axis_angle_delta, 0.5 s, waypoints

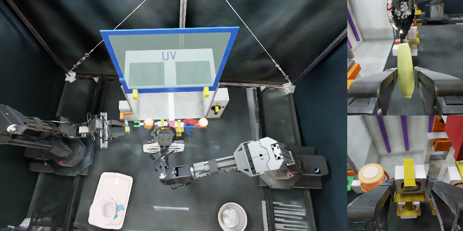R 94 51 198, 94 12 -31, 10 -99 -8, 37. L 100 214 123, 17 -96 -23, -98 -16 -7, 20. Camera -192 -4 1000, 39 2 -92, 6 -100 1

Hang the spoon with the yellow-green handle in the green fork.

right position: 0.0 0.0 0.0; rotation: 0.90 -0.36 -0.24 0.1; gripper: 0.0
left position: -0.3 -0.3 -0.7; rotation: -0.03 1.00 -0.05 2.0; gripper: 0.9
